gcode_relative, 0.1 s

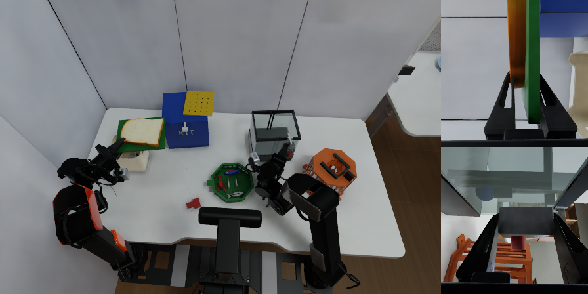R 386 -205 117, 89 -45 -4, 4 0 100, 54. L 327 355 205, 87 -50 0, 0 -1 -100, 18. Camera -150 5 933, 55 3 -84, 6 -100 0

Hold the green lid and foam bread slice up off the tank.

T1 G91 G1 X-0.2 Y-0.1 Z0.4 A0.0 B0.0 C0.0 S12.5
T2 G91 G1 X0.0 Y0.0 Z0.0 A0.0 B0.0 C0.0 S0.0
